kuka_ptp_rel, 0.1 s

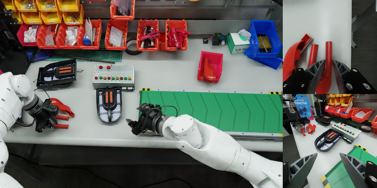R joints -36 -41 31 -122 81 44 -21, 472 40 99, 56 63 -53, 75 -67 0, 61. L joints -27 -43 56 -55 -45 -13 -76, 483 393 15, -4 -19 -98, -100 8 3, 19. Camera -9 -12 965, 56 2 -83, -2 -100 -4

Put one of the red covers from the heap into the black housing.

R: GRIP(60.3)
L: PTP_REL {A1 -0.79, A2 0.03, A3 -0.02, A4 0.13, A5 -0.06, A6 0.04, A7 -0.90}
L: GRIP(4.4)
